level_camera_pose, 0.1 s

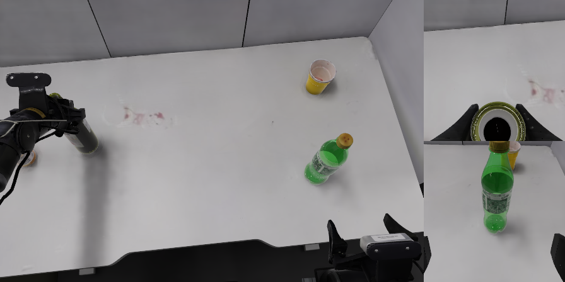R 275 685 111, -8 51 86, 99 -2 10, 99. L -330 713 375, 1 75 66, 100 -1 0, 30. Camera 925, 0 93 38, 100 0 0
R569671278492551586599498510099 L417678344501575566600499500030

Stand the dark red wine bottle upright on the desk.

L422670345504569572600500495000
